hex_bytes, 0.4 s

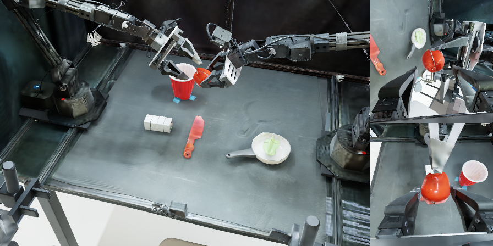R 60 692 871, -77 61 21, 25 -1 97, 52. L 20 671 883, 82 51 -25, 50 -86 -13, 66. Camera 931, 0 71 70, 100 0 0

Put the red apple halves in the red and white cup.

800800800800800800D5180C7F18757E57FA7FE000
